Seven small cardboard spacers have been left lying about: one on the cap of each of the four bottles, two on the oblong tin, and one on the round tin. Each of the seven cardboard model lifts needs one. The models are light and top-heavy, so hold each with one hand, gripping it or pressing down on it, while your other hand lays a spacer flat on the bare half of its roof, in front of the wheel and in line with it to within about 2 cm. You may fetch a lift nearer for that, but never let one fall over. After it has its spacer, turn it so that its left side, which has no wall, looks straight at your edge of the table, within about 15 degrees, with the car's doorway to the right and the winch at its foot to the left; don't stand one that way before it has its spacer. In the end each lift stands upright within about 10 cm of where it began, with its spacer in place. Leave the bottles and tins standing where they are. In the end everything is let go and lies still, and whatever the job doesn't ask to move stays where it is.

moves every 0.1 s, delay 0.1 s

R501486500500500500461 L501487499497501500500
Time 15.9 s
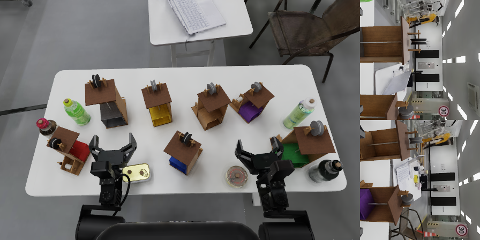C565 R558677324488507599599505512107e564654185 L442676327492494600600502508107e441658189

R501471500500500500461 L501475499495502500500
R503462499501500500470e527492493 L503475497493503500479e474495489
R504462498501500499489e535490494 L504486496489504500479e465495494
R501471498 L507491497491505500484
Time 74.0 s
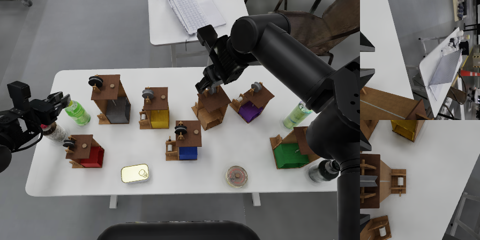C565 R523667362489597522590500544084e565590289 L394675358531546583594500465025e374601241

R498507500 L499507499
R498506500 L500505499
R499504500500499500460 L500503499499500500476
R499502500500499500460 L500502500499500500476
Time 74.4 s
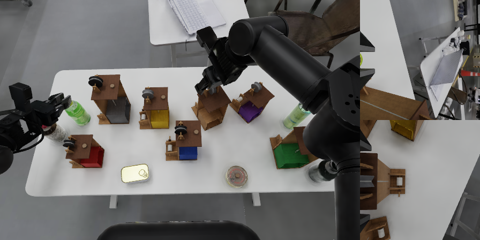C565 R523669362489597522590500544073e564590289 L394677358531546583594500465014e375602242

R499501500500500500460 L499502500500500501487
R499500500500500500460 L499501500500500501488
R499500499500500500460 L500501499500500500488
R499501499500500500460
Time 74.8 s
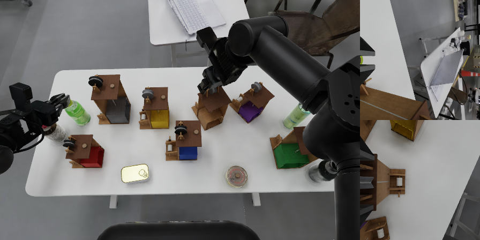C565 R523669362489597522590500544062e564590289 L394677358531546583594500466013e374601242

hold
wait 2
R497494499500504500490 L502487499
R494487499500507500490 L504472499
R492491499500508500490 L511463501
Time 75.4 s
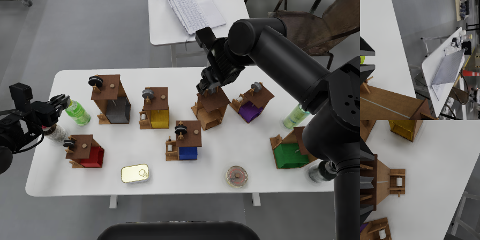C565 R522668361491597522592500539062e564591289 L395674356530548582594499466013e373600240

R491499499500509500490 L518461501
R491505498500508500490 L519469500
R495506499500504501490 L519470500
R498506499 L521469498
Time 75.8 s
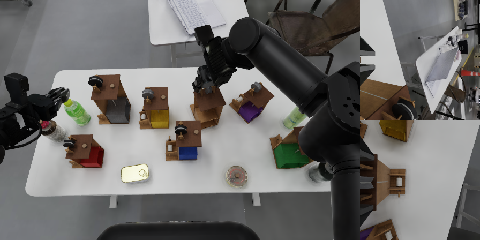C565 R519668361493597523596500530062e564593288 L402663356530548583594500466013e371595235

R499505500 L521469499
R500502500 L522469499501499500490
R501500500 L524469498
L520475499
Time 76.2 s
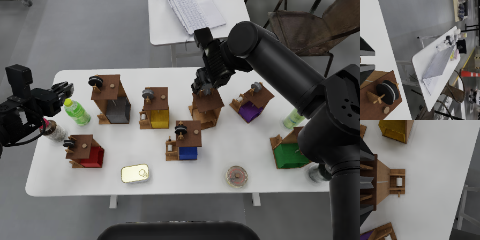C565 R519669361492597523596500530062e564594288 L411652354529548583594500467013e370592233

L522483499
L528488496
L536489495501500499490
L537491495
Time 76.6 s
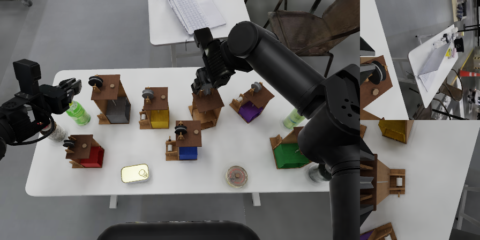C565 R519669361492597523595500530062e564594288 L420648353528548583595500468013e370591234

L538494495500499500490
L537495495
L538497494501500499490e505509512
L537499494e506511513
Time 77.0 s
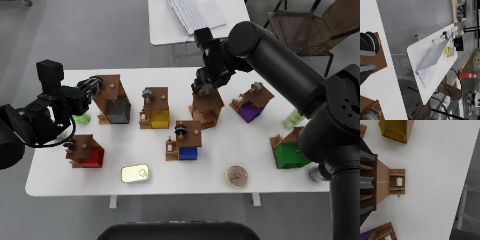C565 R519669361492597523596500530062e564594288 L435646351526547584596500470013e372593239

L537505493500499499490
L537505493
L538503493500499500490
L537503493
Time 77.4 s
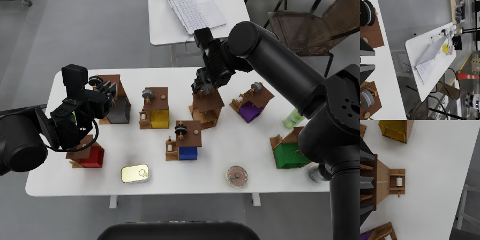C565 R519669361492597523596500530062e564594288 L449648349523547585596501473013e376596246

L538504493500499499490
L536505493500498499490
L538505493499499499490
L537505493499499499490
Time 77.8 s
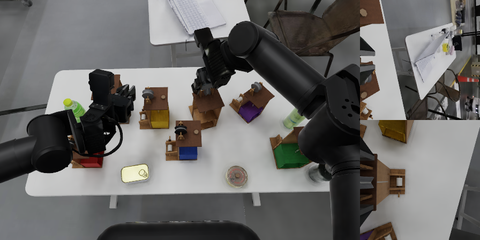C565 R519669361492597523596500530062e564594288 L463650347521547586597500476013e382601255

L536504494500498500490e520520519
L536505493500498500490e522521518
L536505494500498499490
L536504494500498499490
